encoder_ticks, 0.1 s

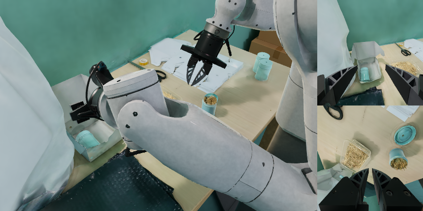R joints -75 -58 52 -115 143 -18 -81, 320 -5 126, 8 46 -88, -86 -41 -30, 10. L joints 115 -83 -126 -133 9 48 -56, 365 313 222, 80 -21 -57, -26 -97 0, 80. Camera -36 539 616, 49 -54 -68, -74 -68 0
1199,1388,2638,743,3677,1846,1127,10,3354,1099,614,531,2151,2599,1411,80

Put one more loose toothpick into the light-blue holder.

1310,1373,2523,775,3630,1847,1102,8,3354,1099,614,531,2151,2599,1411,80
